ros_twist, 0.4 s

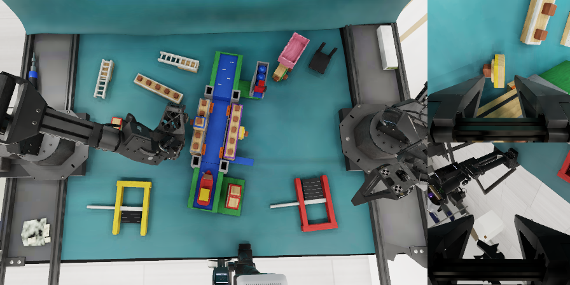R -167 -284 261, -43 68 -60, 6 -64 -77, 49. L 60 99 37, 58 -16 -80, 78 -17 60, 35. Camera -164 7 800, 21 0 -98, -2 -100 0

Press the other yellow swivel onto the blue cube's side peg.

right_twist: {linear: {x: 0.000, y: 0.000, z: 0.000}, angular: {x: 0.00, y: 0.00, z: 0.00}}
right_gripper: {position: 0.049}
left_twist: {linear: {x: 0.000, y: 0.000, z: 0.002}, angular: {x: 0.00, y: 0.00, z: 0.00}}
left_gripper: {position: 0.033}
